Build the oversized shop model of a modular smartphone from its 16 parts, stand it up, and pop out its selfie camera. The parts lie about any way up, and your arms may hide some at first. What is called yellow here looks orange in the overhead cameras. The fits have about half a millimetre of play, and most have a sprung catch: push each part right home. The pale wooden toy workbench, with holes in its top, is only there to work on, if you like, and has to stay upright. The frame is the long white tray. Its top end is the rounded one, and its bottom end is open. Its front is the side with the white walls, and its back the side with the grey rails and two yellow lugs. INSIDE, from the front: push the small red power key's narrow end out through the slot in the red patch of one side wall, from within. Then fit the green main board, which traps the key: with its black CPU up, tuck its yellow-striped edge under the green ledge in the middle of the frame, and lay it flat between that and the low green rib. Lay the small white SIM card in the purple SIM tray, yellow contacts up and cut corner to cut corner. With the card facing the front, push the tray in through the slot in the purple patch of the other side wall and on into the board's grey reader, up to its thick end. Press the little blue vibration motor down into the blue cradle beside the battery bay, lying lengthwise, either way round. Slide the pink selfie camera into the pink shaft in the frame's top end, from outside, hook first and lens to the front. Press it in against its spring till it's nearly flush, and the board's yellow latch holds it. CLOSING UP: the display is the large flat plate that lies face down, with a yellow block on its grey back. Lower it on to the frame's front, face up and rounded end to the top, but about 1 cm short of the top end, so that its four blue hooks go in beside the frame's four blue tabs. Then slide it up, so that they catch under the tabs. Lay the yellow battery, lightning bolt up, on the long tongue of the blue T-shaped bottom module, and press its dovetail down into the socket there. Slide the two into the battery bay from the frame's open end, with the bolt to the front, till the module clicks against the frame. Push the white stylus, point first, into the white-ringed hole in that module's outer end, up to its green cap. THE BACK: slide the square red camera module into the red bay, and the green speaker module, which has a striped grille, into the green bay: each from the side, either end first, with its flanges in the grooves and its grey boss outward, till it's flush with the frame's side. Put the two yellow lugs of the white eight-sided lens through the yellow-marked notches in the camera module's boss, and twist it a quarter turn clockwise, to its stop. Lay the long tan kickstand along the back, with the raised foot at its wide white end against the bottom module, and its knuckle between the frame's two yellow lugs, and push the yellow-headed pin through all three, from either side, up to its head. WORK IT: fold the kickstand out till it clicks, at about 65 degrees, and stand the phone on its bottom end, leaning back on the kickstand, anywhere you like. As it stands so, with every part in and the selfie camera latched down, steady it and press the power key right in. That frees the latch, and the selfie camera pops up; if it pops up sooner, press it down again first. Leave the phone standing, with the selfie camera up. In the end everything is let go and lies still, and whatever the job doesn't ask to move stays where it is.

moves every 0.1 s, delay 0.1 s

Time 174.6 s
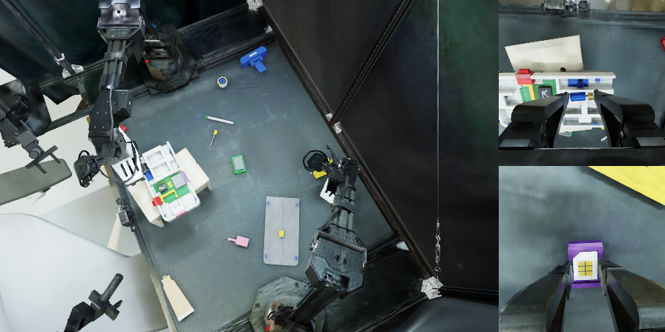C573 R573757309509599495565498576019 L425712315498600498550500414030

R495503501
R495504502
R495504502
R495503502
R495503502
R495503501
R495503502
R495503502
R495504502
R495503502
R495503501
R495503501
R495504502
R495504501
R495503502
R495504502500499501514
R495503502500500501513
R495502502500500501510
hold
